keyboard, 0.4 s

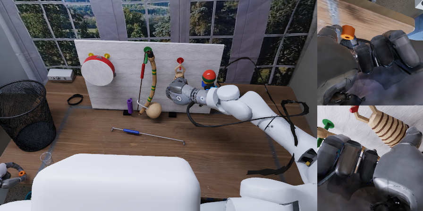R 93 684 792, 7 25 97, 100 3 -8, 80, tips -57 -123 227, -53 -218 227, -17 -149 123, 4 -150 118, 19 -160 112. L -550 901 504, 31 87 39, -77 -2 64, 19, tips -66 146 222, -67 176 223, -34 144 125, -13 145 122, 3 153 114. Camera 954, 0 71 71, 100 0 0

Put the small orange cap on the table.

R> z3 L> d109 f1 s4 e4 x19
